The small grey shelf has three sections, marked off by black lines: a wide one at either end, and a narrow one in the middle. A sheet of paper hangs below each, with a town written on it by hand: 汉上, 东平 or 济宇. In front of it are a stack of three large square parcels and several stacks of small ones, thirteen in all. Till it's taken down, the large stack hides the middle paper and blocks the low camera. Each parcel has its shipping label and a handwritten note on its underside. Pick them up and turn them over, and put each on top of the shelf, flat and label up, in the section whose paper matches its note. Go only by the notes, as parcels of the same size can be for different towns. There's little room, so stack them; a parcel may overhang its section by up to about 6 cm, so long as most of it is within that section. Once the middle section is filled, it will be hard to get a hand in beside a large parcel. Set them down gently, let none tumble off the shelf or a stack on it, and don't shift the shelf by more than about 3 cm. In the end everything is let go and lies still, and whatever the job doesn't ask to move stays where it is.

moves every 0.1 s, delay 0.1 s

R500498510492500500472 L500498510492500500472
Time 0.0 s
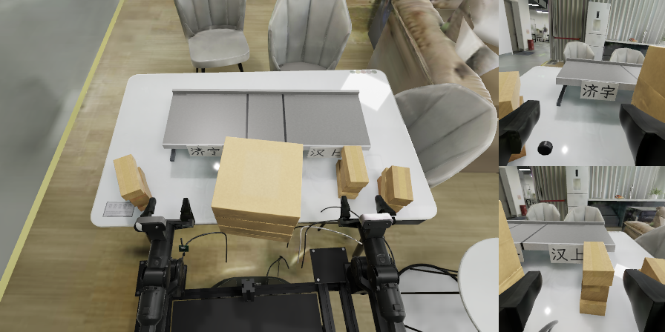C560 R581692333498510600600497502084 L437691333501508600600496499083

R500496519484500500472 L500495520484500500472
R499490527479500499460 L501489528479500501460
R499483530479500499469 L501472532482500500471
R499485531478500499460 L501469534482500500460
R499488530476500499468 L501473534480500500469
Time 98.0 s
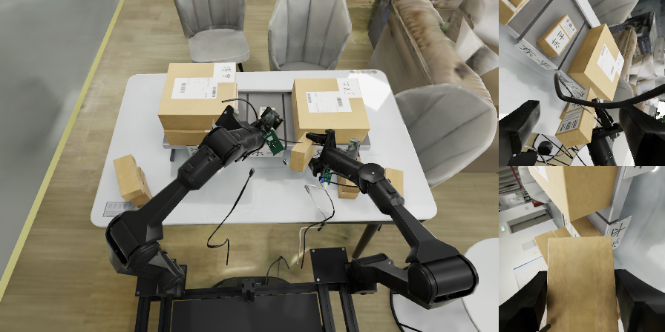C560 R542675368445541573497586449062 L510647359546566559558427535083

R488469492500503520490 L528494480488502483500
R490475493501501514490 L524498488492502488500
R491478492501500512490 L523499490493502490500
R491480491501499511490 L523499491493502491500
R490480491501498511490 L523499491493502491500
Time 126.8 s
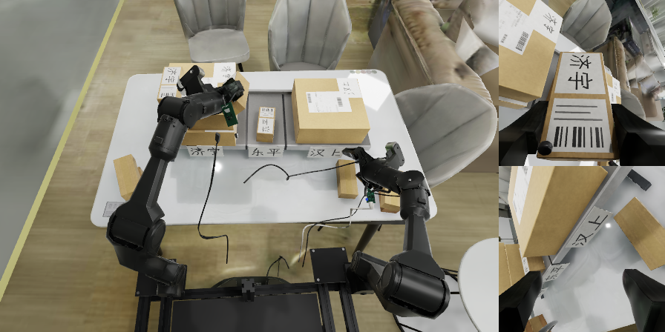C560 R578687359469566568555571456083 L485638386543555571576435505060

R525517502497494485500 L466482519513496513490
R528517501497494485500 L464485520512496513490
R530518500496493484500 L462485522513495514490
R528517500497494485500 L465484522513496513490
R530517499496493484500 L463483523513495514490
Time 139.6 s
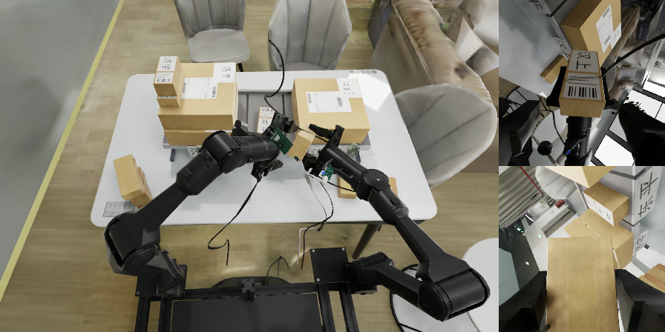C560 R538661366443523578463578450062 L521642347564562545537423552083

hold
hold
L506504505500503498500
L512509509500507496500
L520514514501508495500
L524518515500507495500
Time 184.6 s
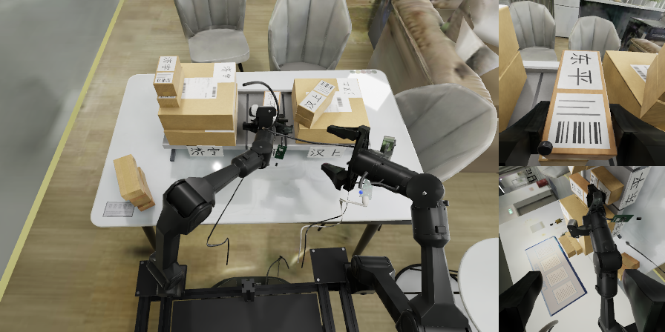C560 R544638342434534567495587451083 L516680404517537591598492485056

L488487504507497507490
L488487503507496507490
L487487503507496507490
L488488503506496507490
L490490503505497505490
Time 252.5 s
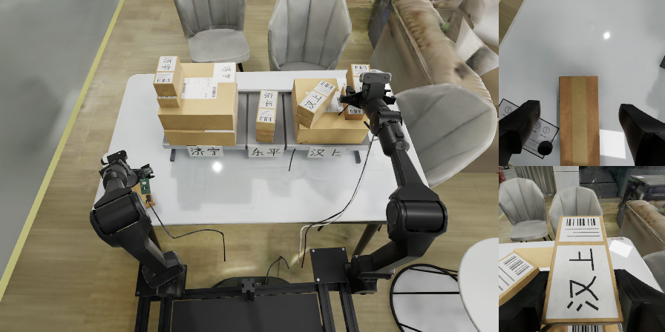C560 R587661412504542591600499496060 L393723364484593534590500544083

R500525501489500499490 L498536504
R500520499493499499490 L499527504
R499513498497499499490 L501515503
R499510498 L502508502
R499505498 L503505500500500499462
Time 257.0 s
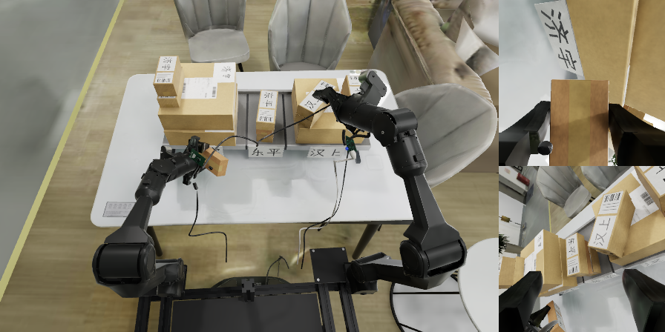C560 R550638375468557575574565483083 L462692372543563565525422558056

R462503481488496514500 L526463498505496481490
R460500479488496515500 L525461497505496481490
R462499480489496515500 L524462497505497482490
R460499480488496515500 L523459496505497481490
R459498479488495514500 L523456496505498481490
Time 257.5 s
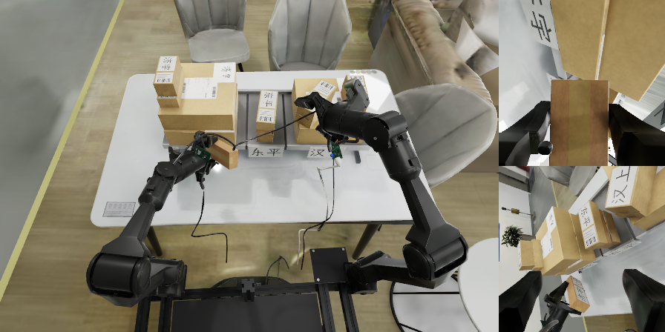C560 R534637366452559565560576475083 L472680371551549571504416554056

R460498480488495513500 L521456496505498481490
R459500480487495513500 L521453495505498481490
R458503481486495513500 L520451495505498481490
R459505483487496512500 L519452494505499481490
R469506490490497508500 L514461495504500485490
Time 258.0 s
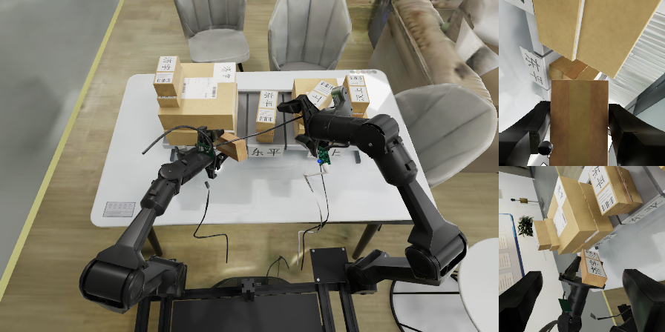C560 R522633357440556557547583469083 L479670370555537575488415551056

R472504492491497507500 L512466494504500487490
R474503494492497506500 L510468494504501488490
R475503494493497506500 L510468493504501488490
R477504494493497505500 L510469493503502490490
R479504496494498505500 L509471494504502491490
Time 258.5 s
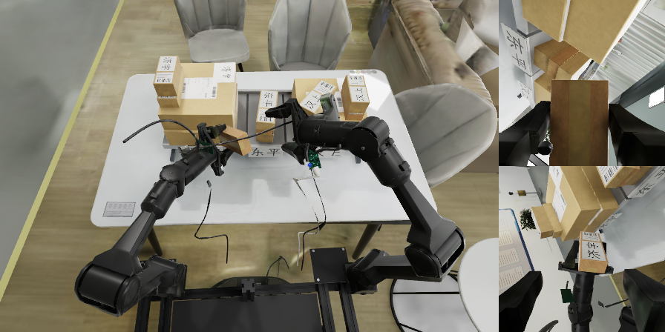C560 R513633351432555549539583461083 L483662369556527578474416548056

R480504497495498504500 L509473494503503492490
R481504498495498504500 L508475494503503493490
R482505499495498503500 L508474493503503493490
R482505499495498503500 L508475493504503493490
R483504499496498503500 L508476493504503493490
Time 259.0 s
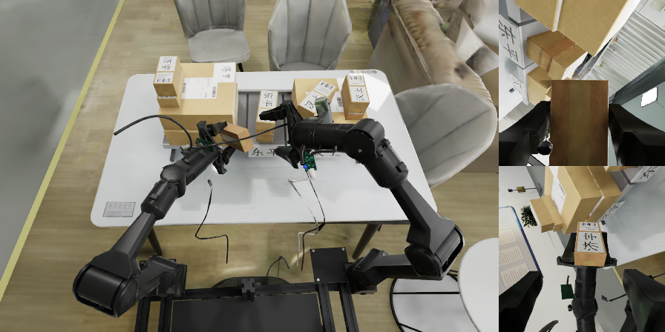C560 R509632348429554546535583457083 L484659369557524579468418548056

R486504501497498502500 L507478494504503495490
R488504502 L506480494503503495490
R489505503 L505481494503503496490
R490505503 L506482494503504496490
R490505503 L506482495503504496490
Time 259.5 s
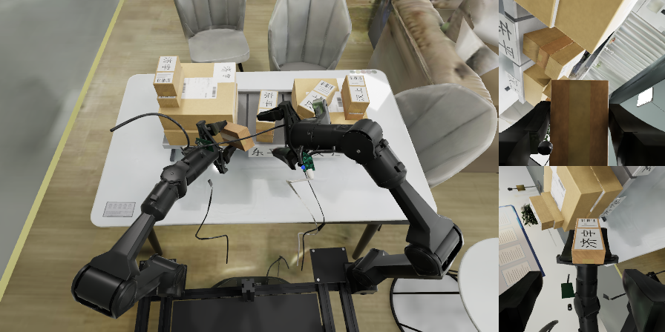C560 R508632347428553545534583456083 L484658369556522580466418547056

R490506503 L506482495504504497490
R491505503 L505485495503504497490
R495502502 L504490495502503498490
R498500500 L503495497
L501498499
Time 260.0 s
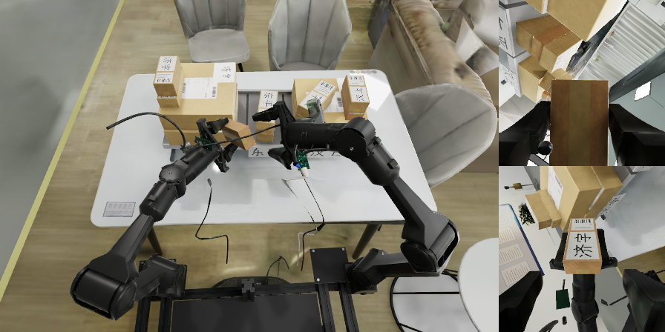C560 R506634348428554543535582455083 L486653368559518578465418545056

hold
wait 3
R494504504500501499500
R487509509500502499500
R480515514499503498500
R479519518499503498500
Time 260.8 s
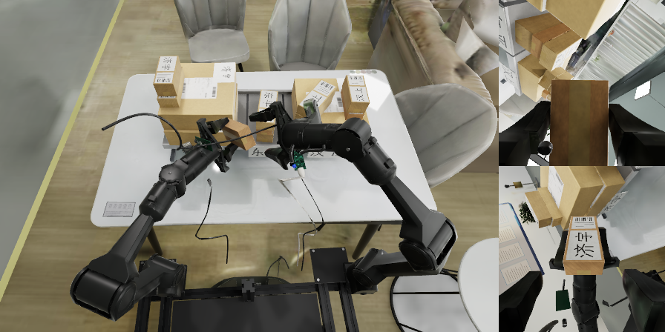C560 R503634349427554543535582455083 L486653367560518578465418545056

R482517517499503498500
R486513514
R489509511
R492506509
R494504508
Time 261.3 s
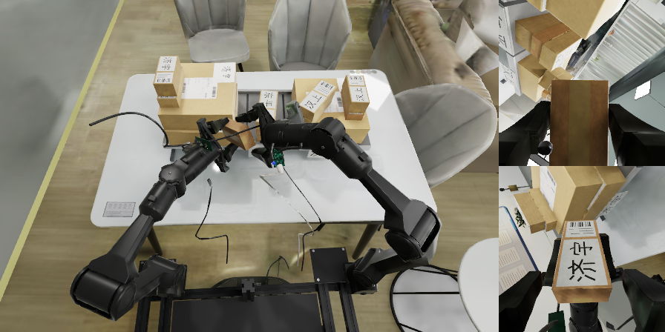C560 R495641354429556543535581453083 L486653367560518578465418545056

R495503507
R496503506
R496502506
R497502506
R499501504
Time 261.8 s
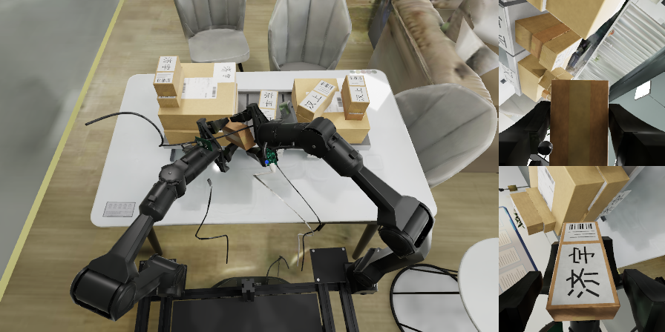C560 R492644356429556542535580452083 L486653367560518578465418545056

R501499503502501500462
R503498502502501500462
R503498501502501500475
R503498501501501500490
R504498501502501500490
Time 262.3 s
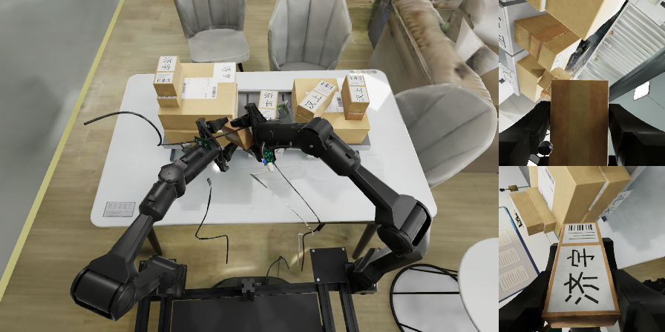C560 R491644357429556543535581453056 L486653368559518578464418545056

R503498501501501500490
R503498501
R503498501
R503498501
R502499500
R502499500
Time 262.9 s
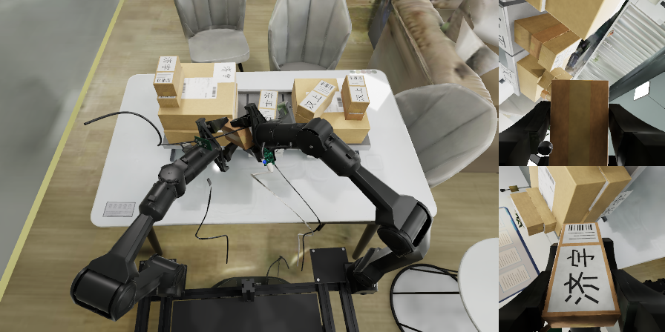C560 R491644356429556543535581453056 L486653368559518578465418545056

R502499500
hold
hold
hold
L499501501499500500529
L499501502499500500529
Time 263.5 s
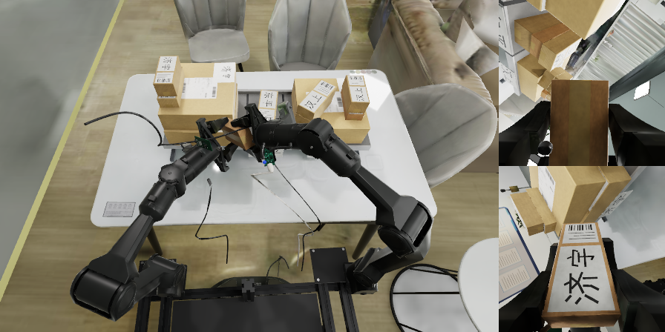C560 R491644356429556543535581453056 L486653368560518578465418545060

L495499496500500500519
L492497490
R498498503503499499490 L484498484501500502500
R497495507507498498490 L478501480501500505500
R497490514514496495490 L475510483501499511500
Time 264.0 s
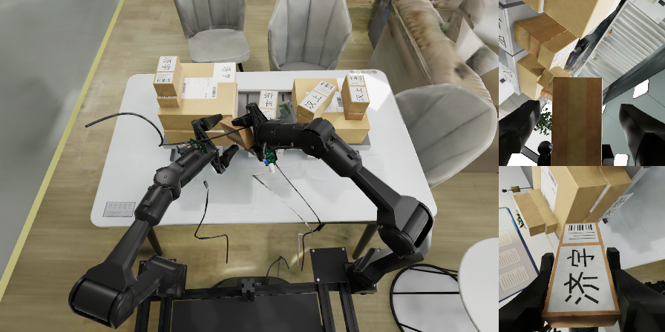C560 R492644357430555544536582455056 L483651364559517579466417544083

R496485520519494494490 L474516486501498514500
R495484524522494493490 L474525492500498519500
R495485526523494492490 L474530497499498521500
R494486526523494492490 L474535500499498523500
R493487527523494491490 L474537501498498523500
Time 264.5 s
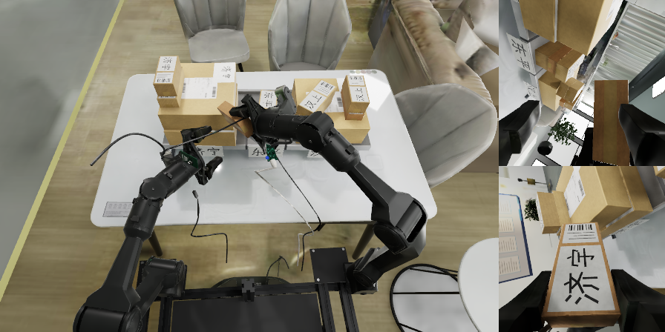C560 R491639364430550551546586480056 L473657358556528578485411542083

R492489529523495491490 L479531502498498519500
R491490530524495491490 L483523503499498514500
R490492531524495491490 L486517503499498510500
R489493531524495491490 L486515504500498508500
R489493531524495491490 L486514504499497508500
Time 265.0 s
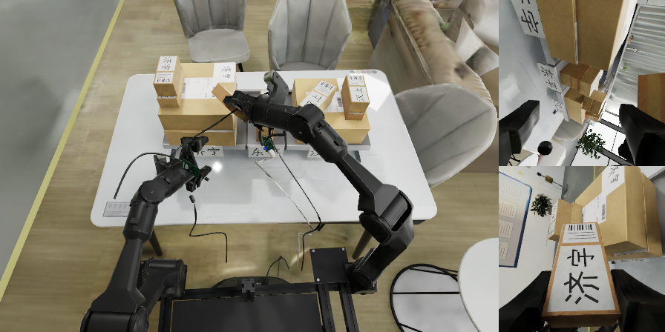C560 R488637375431543559559580510056 L467666357550541577507410544083

R489493530524495491490 L486514504499497508500
R489493529524495491490 L486514504499497508500
R488493528524496491490 L485514503499497508500
R488493527524496491490 L485514503500497508500
R488493526525496491490 L485514503500497508500
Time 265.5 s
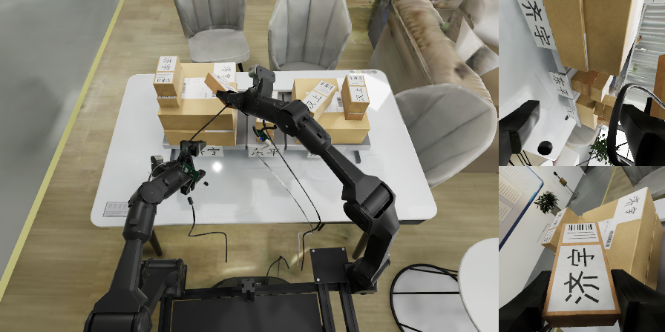C560 R483641387432536564568563537056 L464670356546547576517412545083

R489493525525496491490 L485514504500497508500
R488492524525496491490 L485513504499498508500
R487492522525496491490 L484513504499498509500
R487493521524496491490 L484513503499498509500
R487492517523497492490 L485512503500497508500
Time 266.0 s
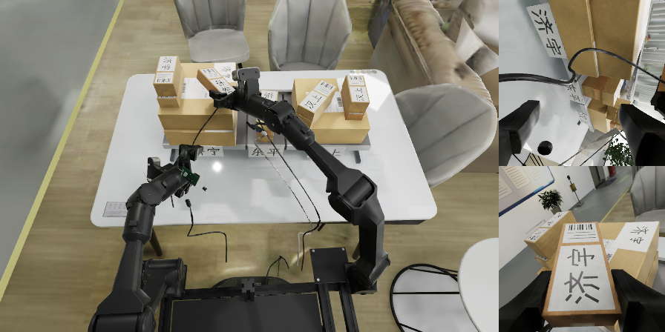C560 R477647398432530567573535558056 L460674355541553574527415545083

R489490514520497494490 L486511503500497507500
R491486510518498497490 L487509504500497506500
R495481504513499500490 L489507505500497504500
R497478502511499502490 L490506505500497503500
R498477500511499502490 L491506505500497503500
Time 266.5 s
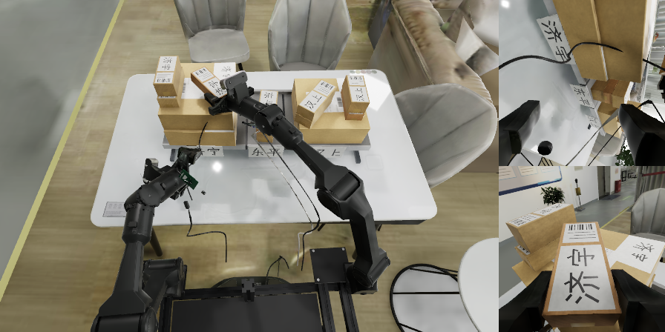C560 R473653405432526569573513567056 L457677354538556574534418546083

R497477501511499502490 L491506505500497503500
R497478501511499502490 L491506506501497503500
R497480501510499502490 L490506506501497503500
R497479500510499502490 L490506506501497503500
R498476499508499504490 L491505506500496502500
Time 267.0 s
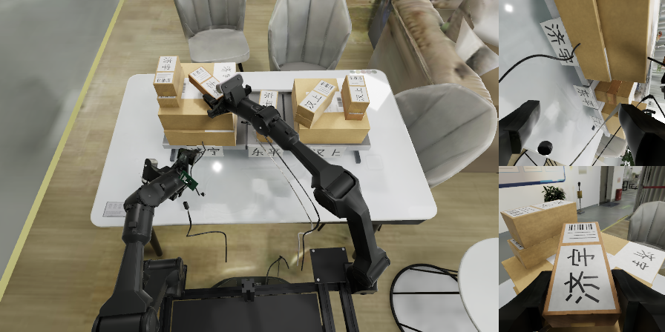C560 R471656407432523570572501569056 L456678353536558573537419546083

R500473497506500505490 L493505505500496501500
R501471495505500506490 L493504506500496501500
R502469495504500507490 L493503506501496500500
R502469495504500507490 L494503506501497500500
R502470494504500507490 L494502506501497500500
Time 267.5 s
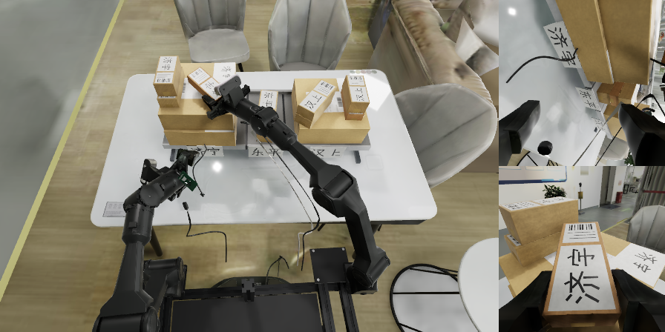C560 R470657408432522570571498570056 L455679353535559573538420546083

R502474495503500506490 L495501506501497500500
R502480495502500505490 L496501506501497499500
R502487497501500503490 L497501505
R501493498 L498501503
hold
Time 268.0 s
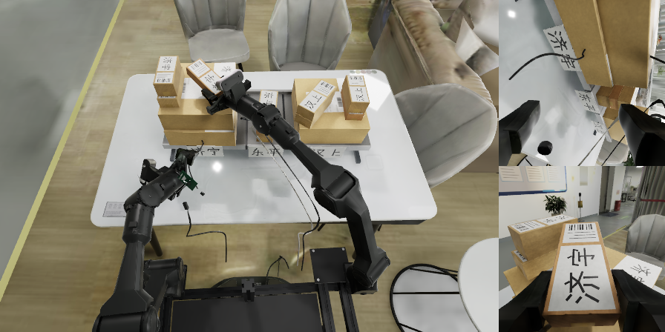C560 R471650407431517571572499570056 L454679354533558574537420546083

hold
R500502500
hold
R500502500
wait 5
R499512501495500496490
R499522501491500493490
R499532501488500490490
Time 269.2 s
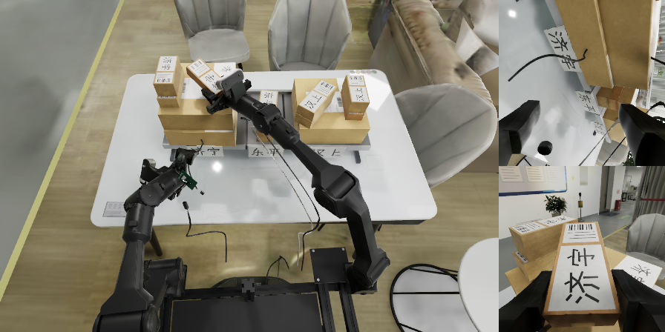C560 R471649407431517571572500570056 L454679354533558574537420547083

R499540503487500488490
R499539503490500491490
R499534503494501494490
R499525502497501496490
R500517502
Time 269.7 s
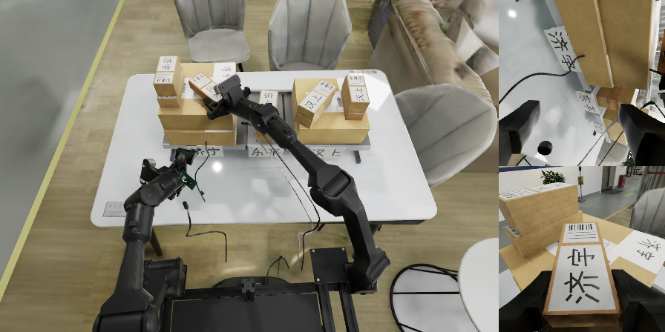C560 R471661406434534567571502570056 L454679354533558574537420547083

R500508502
R500503502
R500503502501500500528
R500503501501500500528
R500503501500500499520
